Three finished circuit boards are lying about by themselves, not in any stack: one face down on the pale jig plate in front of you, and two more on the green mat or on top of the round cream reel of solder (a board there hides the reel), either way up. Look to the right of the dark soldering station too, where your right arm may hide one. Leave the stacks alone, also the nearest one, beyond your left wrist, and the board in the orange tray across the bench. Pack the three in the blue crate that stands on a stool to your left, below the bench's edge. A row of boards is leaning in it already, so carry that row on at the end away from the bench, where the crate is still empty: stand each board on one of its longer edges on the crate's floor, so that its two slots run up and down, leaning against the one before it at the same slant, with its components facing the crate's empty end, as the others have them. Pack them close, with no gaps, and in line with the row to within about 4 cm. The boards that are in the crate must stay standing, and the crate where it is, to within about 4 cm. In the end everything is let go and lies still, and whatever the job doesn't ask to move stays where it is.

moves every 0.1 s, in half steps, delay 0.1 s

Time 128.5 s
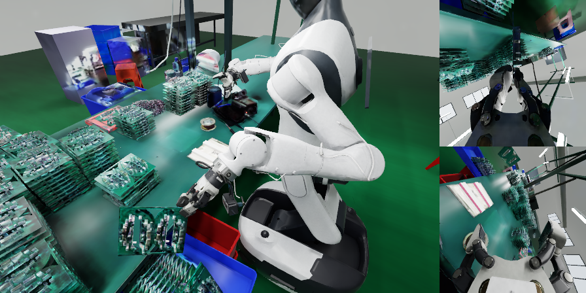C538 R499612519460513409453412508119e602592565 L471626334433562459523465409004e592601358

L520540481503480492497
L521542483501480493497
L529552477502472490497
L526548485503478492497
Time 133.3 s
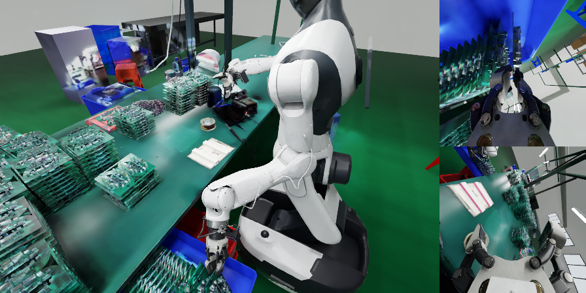C538 R499613519460513409453412508119e602591566 L494694321498574433576458452004e567627391

L496506500
L494508501
L492508497
L492506497
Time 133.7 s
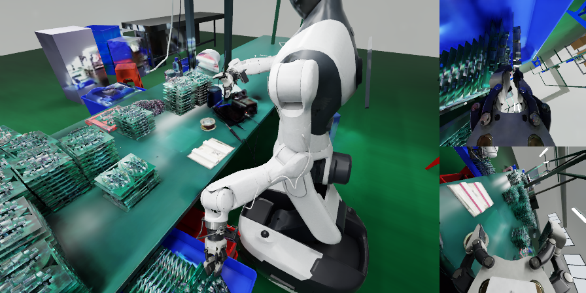C538 R499613519460513409453412508119e602591566 L493695321498574433576458452004e565628392

L495506498
L496508500
L496508502
L498508501
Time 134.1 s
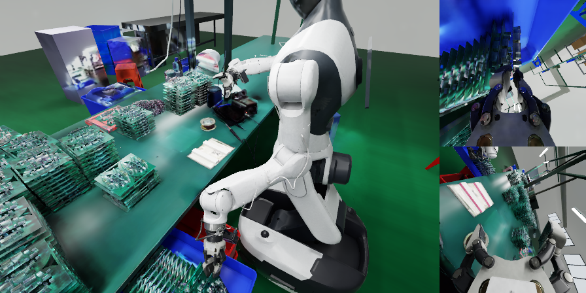C538 R499613519460513409453412508119e602591566 L492697321498574433576458451004e564628392

L498508501e491502513
L498508501e491502513
L502512504
L500500500
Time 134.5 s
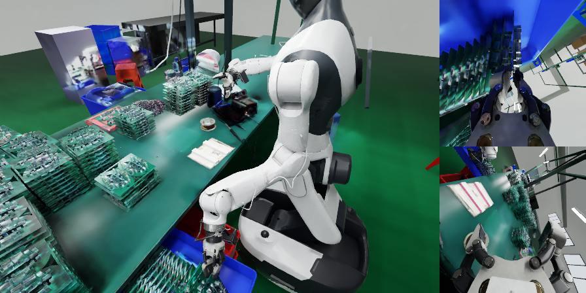C538 R499613519460513409453412508119e602591566 L491698320498573432577458452004e562628394

L500500500500500500497
hold
hold
L501502502500500500514
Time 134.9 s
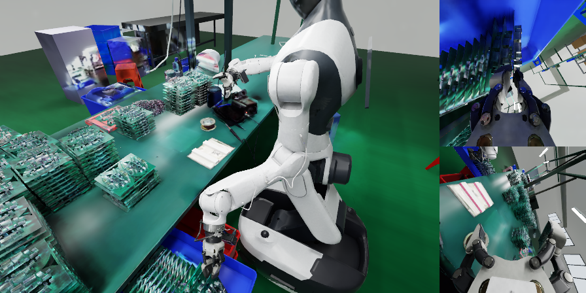C538 R499613519460513409453412508119e602591566 L491698320497573432577458452004e562628394

L501502502500500500507
L501502502500500500505
hold
hold
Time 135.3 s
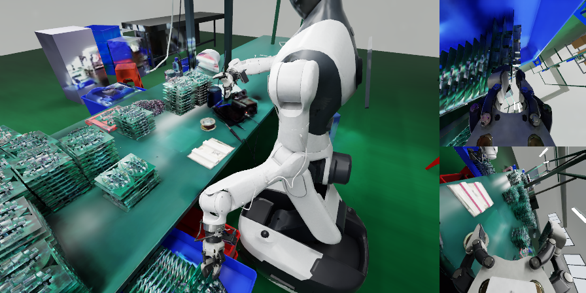C538 R499613519460513409453412508119e602591566 L491698320497573432577458452011e562628394

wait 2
L499488507496502502500
L499474516493504504500
L498466519492504506500
L497466517492504506500
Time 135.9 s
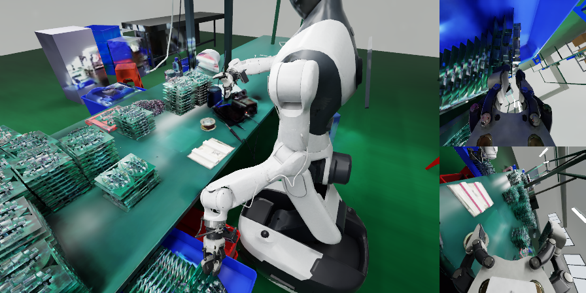C538 R499613519460513409453412508119e602591566 L491695322495571430577457452011e565628395

L500450504492506506540
L503436496490506507540
L506416481487506506540
L509408478487506506540
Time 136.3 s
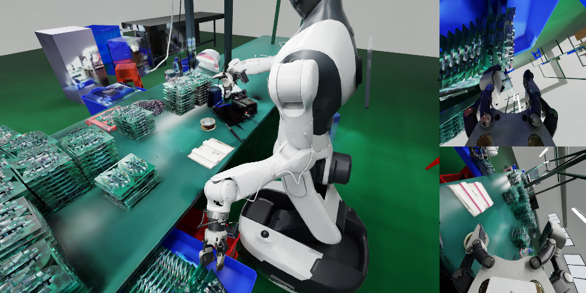C538 R499613519460513409453412508119e602591566 L491685323490566426577458452048e570627397

L506438481491504504540
L504478494496502502540
L502498499500500500537
L499498498500500500523
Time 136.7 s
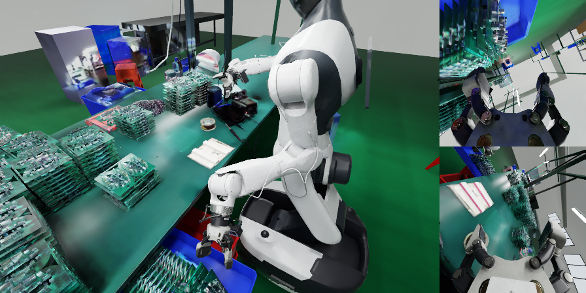C538 R499613519460513409453412508119e602591566 L492675321487563423577457452097e574625397

L497498499500500500510
hold
hold
hold
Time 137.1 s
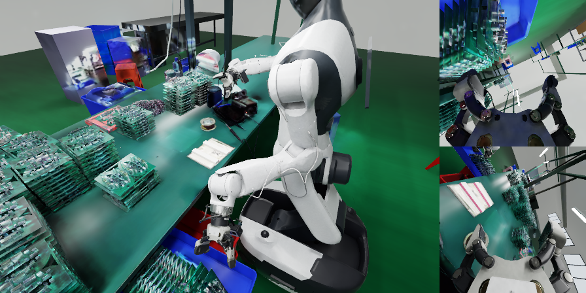C538 R499613519460513409453412508119e602591566 L492676321487563423577457452120e574625397

hold
hold
hold
hold
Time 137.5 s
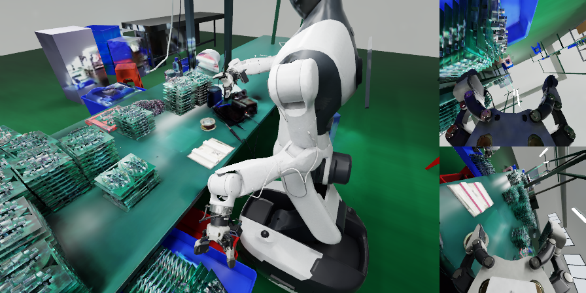C538 R499613519460513409453412508119e602591566 L492675321487563423577457452120e574625397

hold
hold
hold
hold
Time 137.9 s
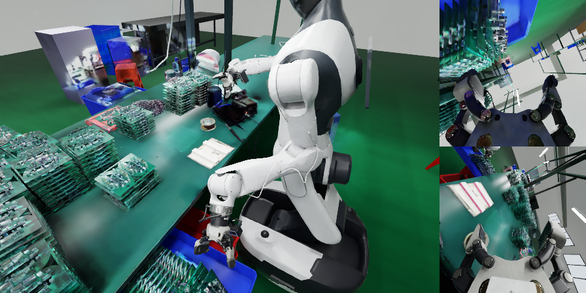C538 R499613519460513409453412508119e602591566 L492675321487563423577457452120e574625397

hold
hold
hold
hold
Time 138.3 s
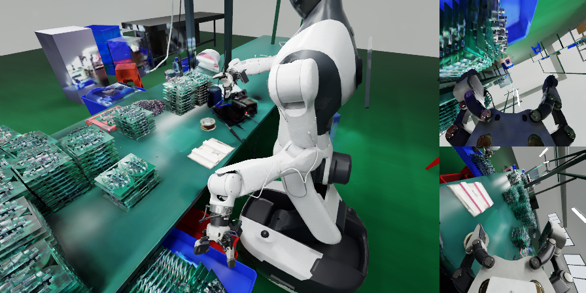C538 R499613519460513409453412508119e602591566 L492675321487563423577457452120e574625397

done
